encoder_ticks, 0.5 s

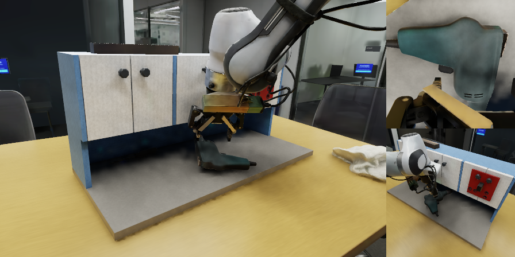R joints 23 20 -6 -122 -17 155 53, 612 167 104, 27 -7 -96, 36 93 3, 87. Camera 43 545 360, 83 -46 -31, -47 -88 3
2305,2275,1978,663,1858,3809,2648,87

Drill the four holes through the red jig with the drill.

2315,2364,1958,705,1839,3876,2669,88
